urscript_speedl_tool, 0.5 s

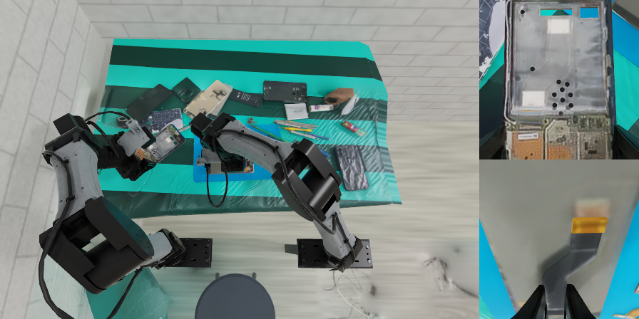R -1 805 242, 20 98 1, -3 -1 100, 15. L -266 711 234, 37 87 32, 65 -1 -76, 73. Camera 824, 1 95 30, 100 -1 0

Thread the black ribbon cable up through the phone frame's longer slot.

speedl(in_tool([-0.006, 0.001, -0.013, 0.00, 0.48, -0.01]), a=5) # right
rq_move(223) # right
speedl(in_tool([0.000, 0.000, 0.000, 0.00, 0.00, 0.00]), a=5) # left
rq_move(99) # left
